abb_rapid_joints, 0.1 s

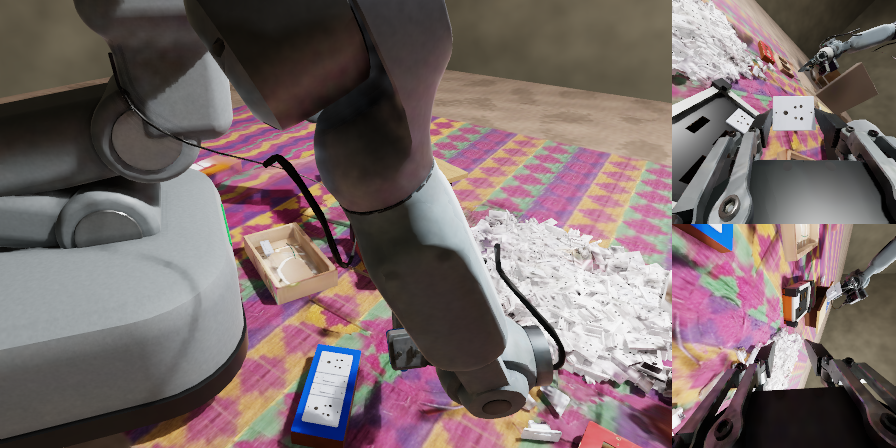R joints -29 19 -64 71 -69 19 51, 339 -313 173, 36 79 -49, 3 52 86, 43. L joints 35 -53 30 -59 -53 12 68, 377 33 183, -8 -96 -28, -72 -14 68, 58. Camera -5 -793 663, 28 81 -51, 95 -32 0
T_ROB_R: MoveAbsJ [-29.4,18.8,-63.6,71.0,-69.0,18.8,50.7], vmax, fine, tool0;
T_ROB_R: g_MoveTo 43.4;
T_ROB_L: MoveAbsJ [35.3,-52.8,29.7,-58.5,-52.8,11.7,68.2], vmax, fine, tool0;
T_ROB_L: g_MoveTo 57.5;

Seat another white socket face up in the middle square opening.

T_ROB_R: MoveAbsJ [-30.3,18.5,-61.7,70.2,-69.7,19.6,49.8], vmax, fine, tool0;
T_ROB_R: g_MoveTo 43.6;
T_ROB_L: MoveAbsJ [32.8,-54.1,31.5,-56.5,-48.7,9.7,68.8], vmax, fine, tool0;
T_ROB_L: g_MoveTo 15.9;
